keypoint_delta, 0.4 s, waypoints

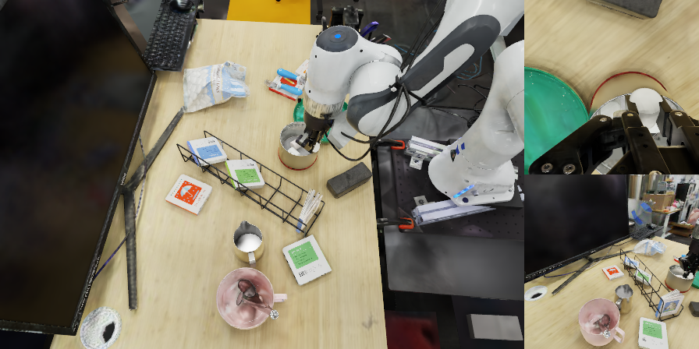R 136 752 478, 1 100 -2, -69 0 -73, 22. Camera 854, 0 89 46, 100 0 0

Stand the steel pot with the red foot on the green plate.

R487526510495500500501500508
